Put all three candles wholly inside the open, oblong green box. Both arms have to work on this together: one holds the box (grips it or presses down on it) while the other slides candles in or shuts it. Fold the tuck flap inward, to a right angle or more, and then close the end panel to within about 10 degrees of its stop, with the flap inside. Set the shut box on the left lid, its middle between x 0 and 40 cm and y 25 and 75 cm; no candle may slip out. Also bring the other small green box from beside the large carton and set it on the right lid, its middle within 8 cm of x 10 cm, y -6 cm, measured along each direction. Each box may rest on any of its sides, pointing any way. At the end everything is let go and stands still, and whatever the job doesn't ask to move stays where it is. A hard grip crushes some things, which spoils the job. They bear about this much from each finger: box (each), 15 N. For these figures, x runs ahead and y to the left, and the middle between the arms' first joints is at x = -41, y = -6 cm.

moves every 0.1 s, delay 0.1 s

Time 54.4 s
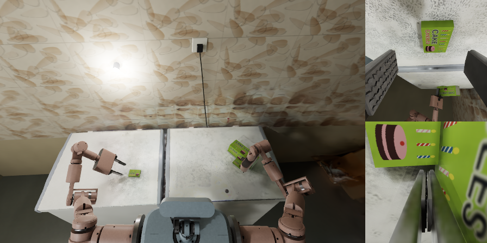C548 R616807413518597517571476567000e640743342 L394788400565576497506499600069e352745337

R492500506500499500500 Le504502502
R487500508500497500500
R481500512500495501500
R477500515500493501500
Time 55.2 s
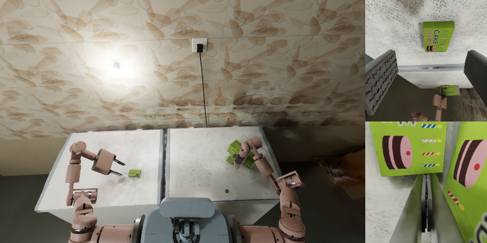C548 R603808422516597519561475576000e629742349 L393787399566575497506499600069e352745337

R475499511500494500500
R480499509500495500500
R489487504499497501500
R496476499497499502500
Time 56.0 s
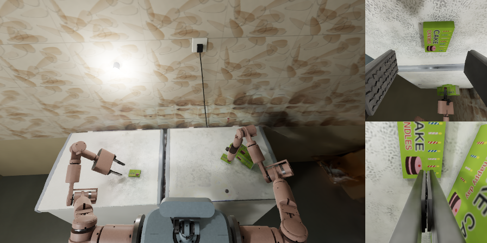C548 R587797429504600505555494583012e614729361 L393787399566575497506499600069e352745337

R481506506497500503540
R492510502500500501532
R498508500500500500515
R499503499
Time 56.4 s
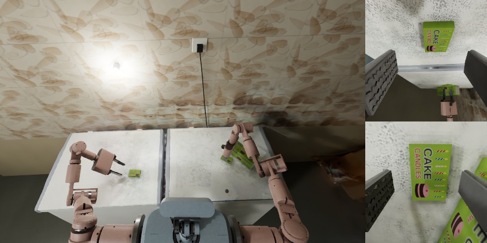C548 R580799431500600500555500583070e605723365 L393787399566575497506499600069e352745337

hold
hold
hold
R499509504502500498495
R499517508504500497495
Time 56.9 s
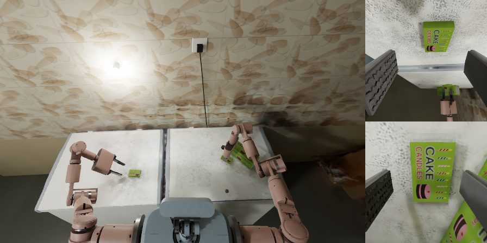C548 R580800432501600502555498583069e605724365 L393787399566575497506499600069e352745337

R499518505503500498500
R500516500
R500510500
R499506500
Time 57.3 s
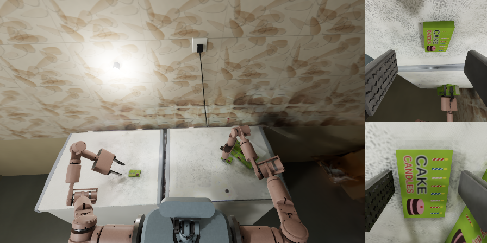C548 R580806433503600504556495583068e604726364 L393787399566575497506499600069e352745337

R499502500500500500495
R500500500500500500495
R500500500500500500495
R499500500500500500495
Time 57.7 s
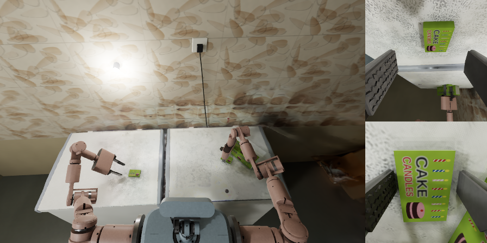C548 R580807433503600504556495583062e603726364 L393787399566575497506499600069e352745337

R500500500500500500495
R500500500500500500495
R499500500500500500495
R500500500500500500495
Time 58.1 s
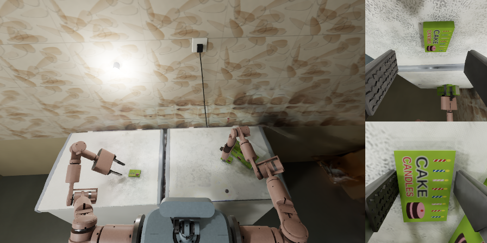C548 R580807433503600504556495583056e603726364 L393787399566575497506499600069e352745337

R500500500500500500495
R500500500500500500495
hold
hold
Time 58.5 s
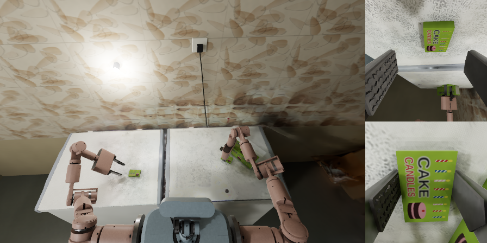C548 R580807433503600504556495583051e603727364 L393787399566575497506499600069e352745337

hold
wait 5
R495489497
R491478495
R475477489
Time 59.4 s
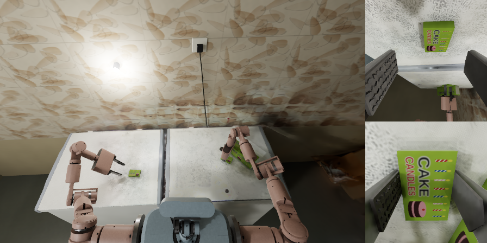C548 R578804432503600504556495583050e602727364 L393787399566575497506499600069e352745337

R460479483
R449488479
R444496477
R442499477
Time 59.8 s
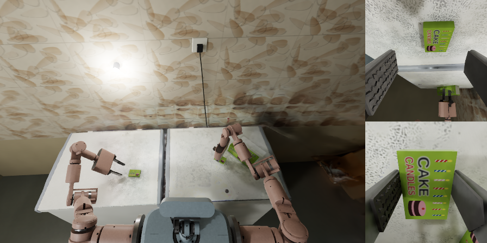C548 R559797425503600505557495582050e595727363 L393787399566575497506499600069e352745337

R442500477
R442500477
R441500476
R441500476
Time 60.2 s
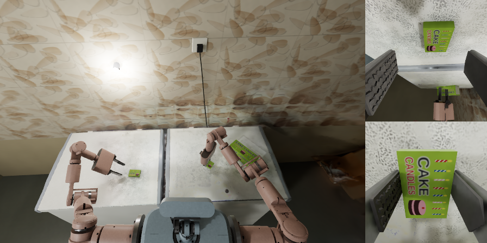C548 R538797417503600505556495583050e582728362 L393787399566575497506499600069e352745337

R441501476
R447509479
R454516481
R471519487
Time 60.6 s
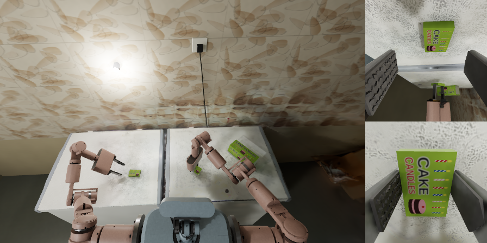C548 R516800408503600504556495583050e567727358 L393787399566575497506499600069e352745337

R484519493
R494514497
R498507498
R499503499
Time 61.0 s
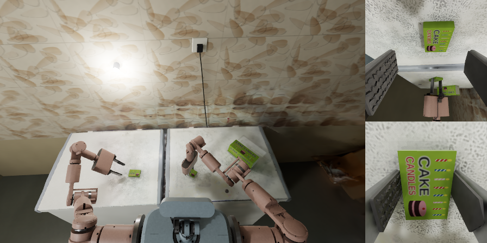C548 R510807405503600504556495583050e560727355 L393787399566575497506499600069e352745337

hold
hold
hold
hold
R500500500500500500519
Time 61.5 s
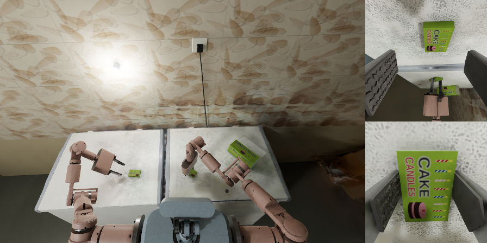C548 R510807405503600504556495583050e560727355 L393787399566575497506499600069e352745337

R500500500500500500519
R500500500500500500506
hold
hold
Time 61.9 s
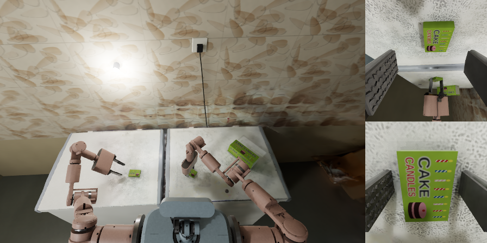C548 R510807405503600504556495583069e561727355 L393787399566575497506499600069e352745337

hold
R501489499
R501478499
R509470498
R516465496
R523469493
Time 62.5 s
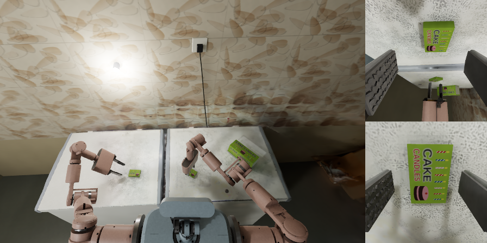C548 R511798403503600504555495583069e563727356 L393787399566575497506499600069e352745337

R527474492
R523481493
R518487495
R510494498e513498505
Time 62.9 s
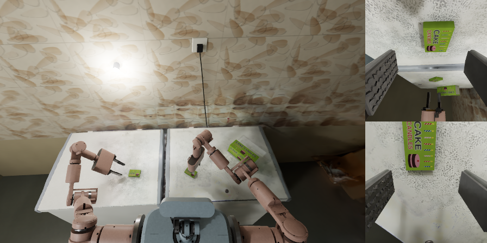C548 R520787401503600505555494583069e572728359 L393787399566575497506499600069e352745337

R504499500e508497503
R502499501
hold
hold
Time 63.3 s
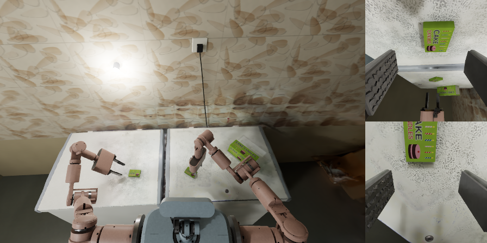C548 R522787399504600504555495583069e575728360 L393787399566575497506499600069e352745337

hold
hold
hold
hold
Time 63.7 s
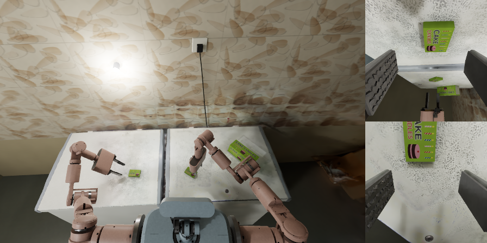C548 R522787399504600504555495583069e575728360 L393787399566575497506499600069e352745337

hold
hold
hold
hold
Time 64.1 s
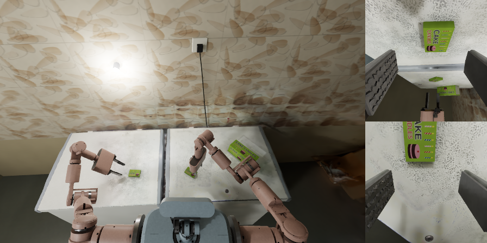C548 R522787399504600504555495583069e575728360 L393787399566575497506499600069e352745337

hold
hold
hold
hold
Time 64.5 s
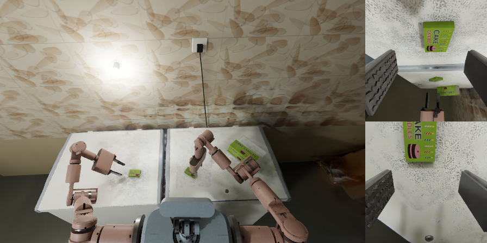C548 R522787399504600504555495583069e575728360 L393787399566575497506499600069e352745337

done
